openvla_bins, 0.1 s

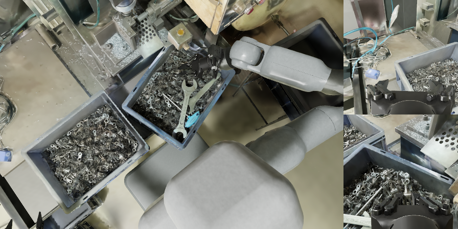R 30 -170 1118, -68 10 73, 6 -98 18, 22. L -460 323 885, -22 -66 72, 97 -25 6, 89. Camera 1252, 0 -19 -98

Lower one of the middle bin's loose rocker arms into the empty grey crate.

128 128 128 128 128 128 0 128 128 128 128 128 128 255
